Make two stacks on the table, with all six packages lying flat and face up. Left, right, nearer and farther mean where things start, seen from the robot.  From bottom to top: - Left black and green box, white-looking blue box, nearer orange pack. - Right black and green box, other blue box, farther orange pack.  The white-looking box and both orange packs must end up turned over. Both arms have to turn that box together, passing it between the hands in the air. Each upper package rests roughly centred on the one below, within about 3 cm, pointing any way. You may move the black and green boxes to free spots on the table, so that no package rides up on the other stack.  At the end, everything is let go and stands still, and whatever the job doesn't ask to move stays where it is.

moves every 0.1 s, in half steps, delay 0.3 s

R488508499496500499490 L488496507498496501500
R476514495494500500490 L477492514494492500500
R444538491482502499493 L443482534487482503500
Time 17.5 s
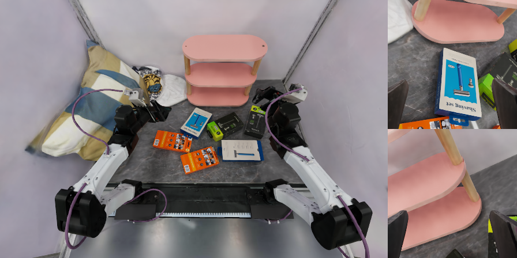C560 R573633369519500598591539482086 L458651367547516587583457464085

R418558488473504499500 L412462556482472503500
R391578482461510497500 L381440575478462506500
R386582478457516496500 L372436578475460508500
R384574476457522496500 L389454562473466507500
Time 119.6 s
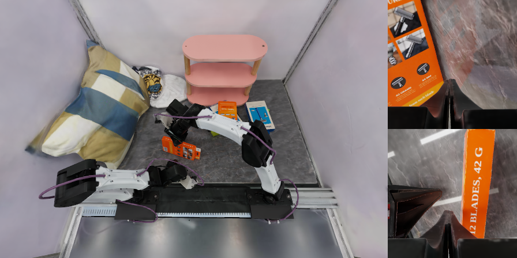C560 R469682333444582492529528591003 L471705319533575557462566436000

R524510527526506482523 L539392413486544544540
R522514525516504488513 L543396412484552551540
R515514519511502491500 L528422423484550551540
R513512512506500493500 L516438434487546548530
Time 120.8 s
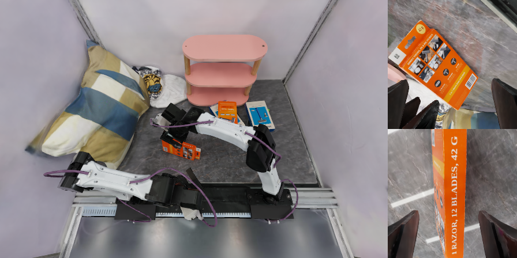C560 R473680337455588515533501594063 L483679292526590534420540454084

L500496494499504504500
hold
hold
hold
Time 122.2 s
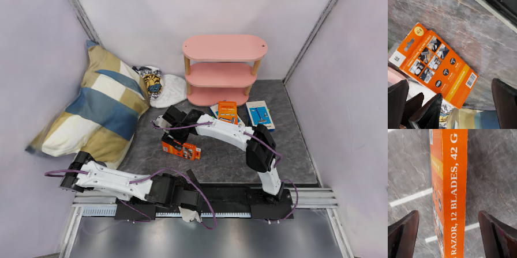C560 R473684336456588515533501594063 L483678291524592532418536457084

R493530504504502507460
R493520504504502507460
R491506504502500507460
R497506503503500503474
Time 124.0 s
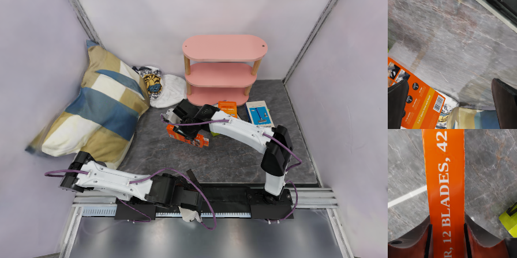C560 R488672342460587528540489591023 L483678291524592532418537457084

R682470563532524461490
R685482566532524459490
R681488571534524462490
R676492576537524463490
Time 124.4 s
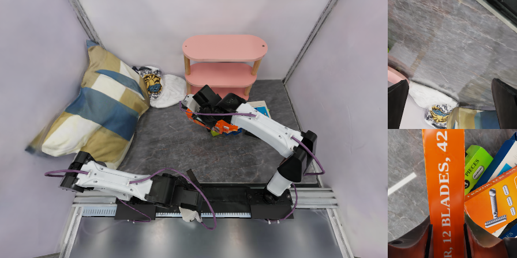C560 R512659352474584547549470582023 L483678291524592532418537457084

R669500580541522466490
R663504585543522466490
R658516588545522467490
R655522591546520469490
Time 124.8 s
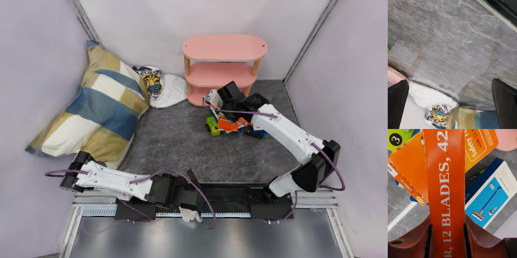C560 R541658361495580560553451570023 L483678291524592532418537457084

R642536587544518471490
R628542584543516473490
R594542574539512478490
R567542564536508483490
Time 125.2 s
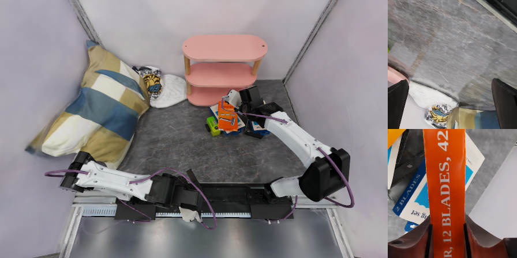C560 R567665369514570570552434555023 L483678291524592532418537457084

R535538553526504489490
R518536540519504493490
R508522529514504496490
R506512522511504497490
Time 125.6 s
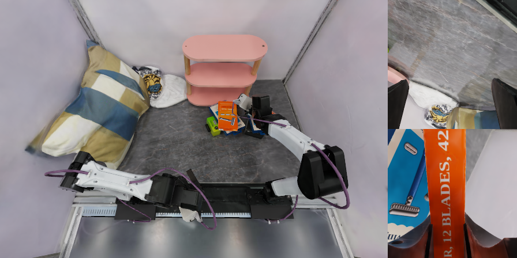C560 R582674376525558578547423543023 L483678291524592532418537457084

R506510516507504498490
R507514512
R509518507
R507520506
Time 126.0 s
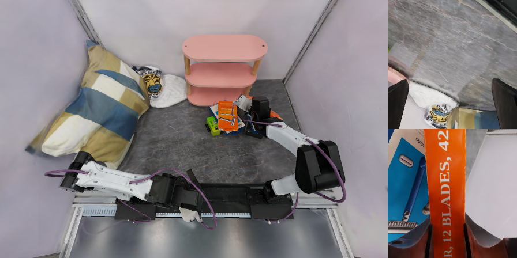C560 R583676379525553581546420538022 L483678291524592532418537457084

R507522504
R507520504
R506512502
R506500502
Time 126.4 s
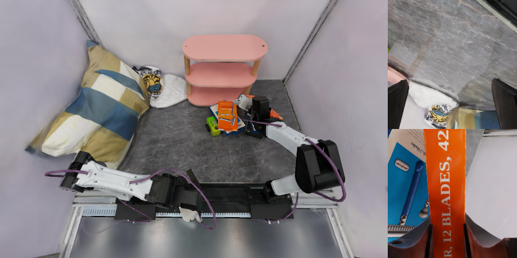C560 R583676380525551582546419537022 L483678291524592532418537457084

R504496501
hold
hold
hold
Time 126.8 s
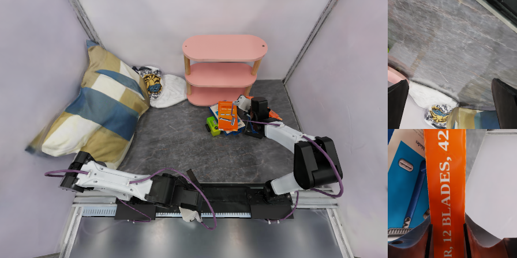C560 R584678380527552581546419537022 L483678291524592532418537457084

hold
R501498496499502498490
R504496495499504496490
R507498490500508494490
R508498488500510492490
R506500487500510492490
R503502488500508494490
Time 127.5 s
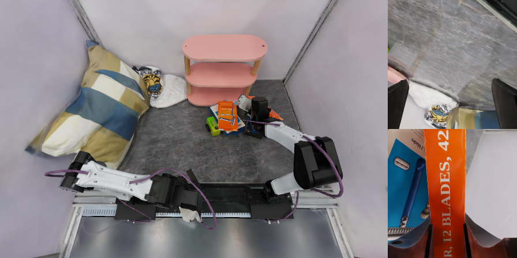C560 R584677380529551581546418535022 L483678291524592532418537457084

R491504487501506496533
R483506487501502498533
R472510482500502500531
R465514476
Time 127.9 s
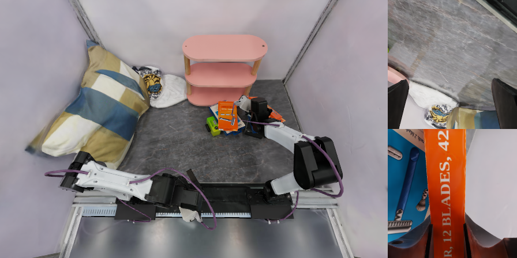C560 R587677379535550579544417533023 L483678291524592532418537457084

R461516470
R461518468
R462510466
R460502464503504503500
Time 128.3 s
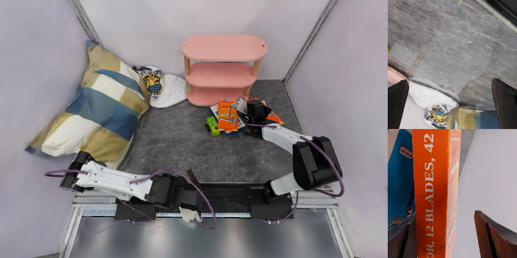C560 R583679377535549579542416534054 L483678291524592532418537457084

R454484456503502503500
R451470445503500503500
R440450423505492505530
R433442405507486506530
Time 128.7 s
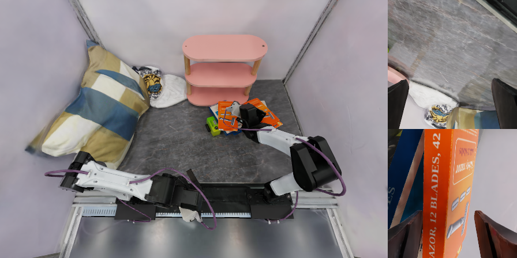C560 R576681373535549580541416534054 L483678291524592532418537457084

R424460379509476505522
R421484366508468502500
R436514374504470499500
R450528395502476499500
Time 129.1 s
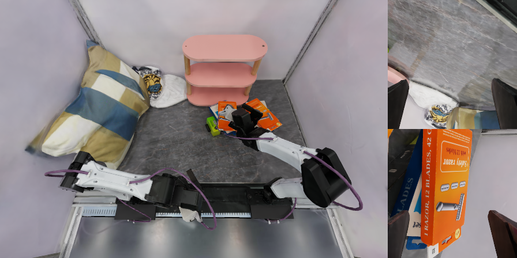C560 R564672364526545586541415532083 L483678291524592532418537457084

R477528433502490499500
R495524457
R508514477
R510506486
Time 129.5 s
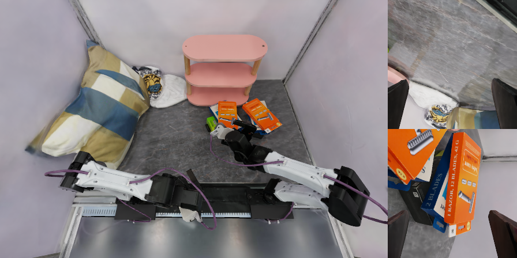C560 R551671347507540591536413535084 L483678291524592532418537457084

R509506490
R507508490
R507508491
R504506493
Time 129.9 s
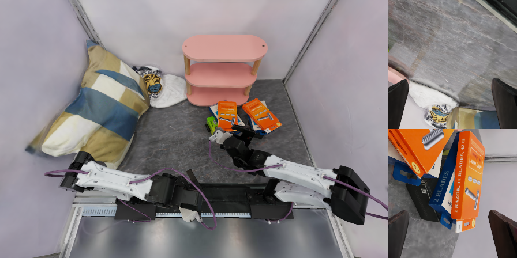C560 R550673344507539592536413533084 L483678291524592532418537457084

R504504495
hold
hold
hold
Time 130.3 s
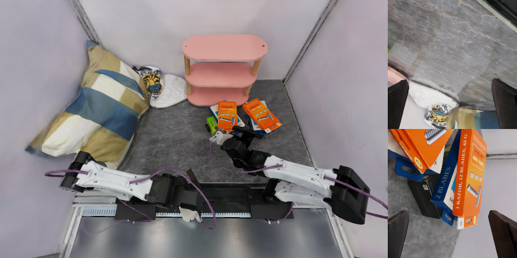C560 R551674343509539591536413534084 L483678291524592532418537457084

hold
hold
hold
hold
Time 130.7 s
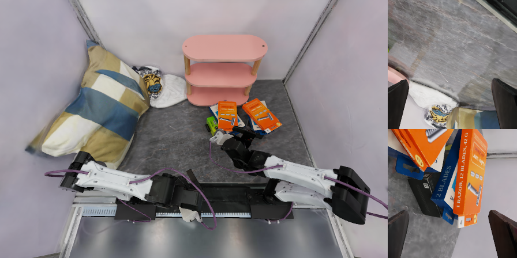C560 R551674343509540591536413534084 L483678291524592532418537457084

hold
hold
hold
hold
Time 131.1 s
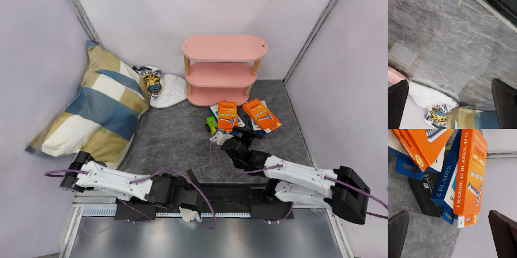C560 R551674343509540591536413534084 L483678291524592532418537457084

hold
hold
hold
hold
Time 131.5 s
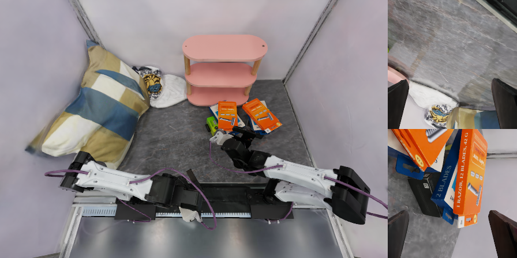C560 R551674343509540591536413534084 L483678291524592532418537457084

done
